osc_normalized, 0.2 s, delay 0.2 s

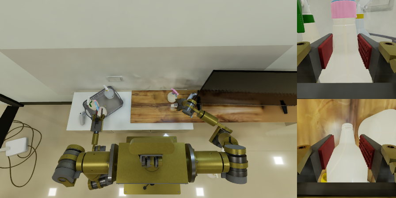R 491 -226 85, 29 17 -94, 95 8 31, 41. L 448 473 92, 100 0 -4, -1 -100 -4, 36. Camera -9 2 1410, 39 2 -92, 0 -100 -2

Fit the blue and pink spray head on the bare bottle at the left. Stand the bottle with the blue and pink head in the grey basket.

[0.000, 0.000, 0.000, 0.000, 0.000, 0.000, -0.02, 0.011, 0.013, 0.020, 0.003, 0.001, 0.008, -0.33]
